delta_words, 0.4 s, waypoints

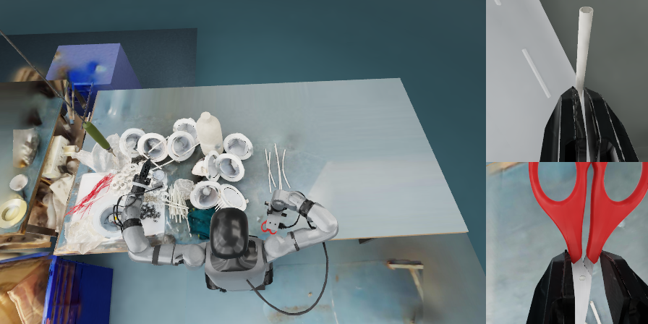R 121 1067 295, -7 99 -8, -96 -5 27, 21. L -375 898 465, 25 -24 94, -45 83 33, 4. Camera 1151, 0 89 46, 100 0 0

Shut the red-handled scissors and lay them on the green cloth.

R left 52 up 41 away 27 tipnear 7 cw 20 tipleft 4 close 21 L right 0 tipaway 0 close 4
